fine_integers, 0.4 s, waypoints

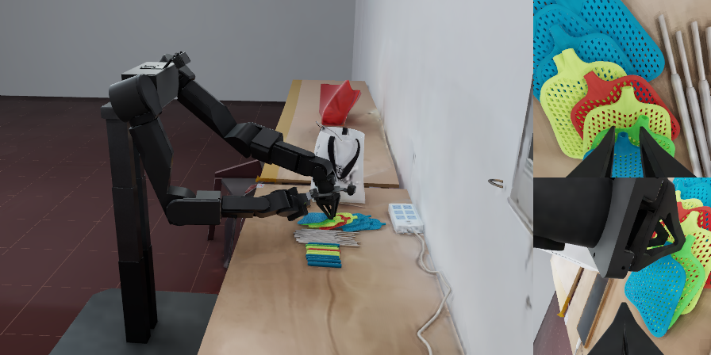R 512 0 77, 46 80 -38, 36 -56 -75, 0. L 607 14 38, 23 -8 -97, -34 -94 0, 23. Camera 573 -1763 821, -10 93 -34, 99 11 0
51247,0,7663,-20308,-1090,-7427,0,60685,1375,3803,30325,-5248,3790,2320

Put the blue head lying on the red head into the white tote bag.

51247,0,7662,-20309,-1097,-7430,0,60685,1375,3803,30298,-5243,3787,1236
